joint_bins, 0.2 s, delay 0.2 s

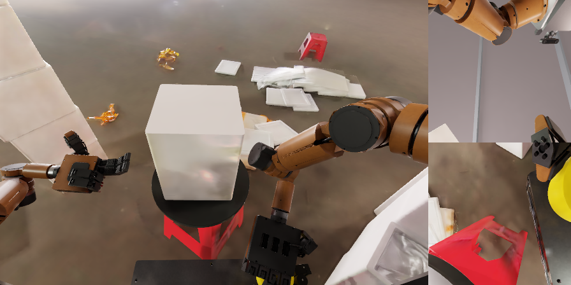R joints -20 98 104 38 -142 -83 16, 256 -193 -39, 19 -15 -97, 52 -82 23, 89, tips -87 -59 159, -142 -168 144, -108 -179 148, -37 -90 43, -19 -109 36. L joints -91 -60 -115 39 -113 -116 140, 525 398 223, -7 -13 99, -62 -77 -15, 151, tips -95 46 167, -181 205 115, -157 229 111, -37 90 43, -18 109 35. Torso joints 256. Base. Head 0 46. Camera 95 3 690, 69 -2 -72, -1 -100 1

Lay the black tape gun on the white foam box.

128 128 128 128 128 128 128 147 128 128 128 128 128 128 128 128 128 128 128 128 128 128 128 128 128 128 128 128 128 128 255 128 128 128 128 128 128 128 128 128 128 128 128 128 128 128 128 128 128 128 128 128
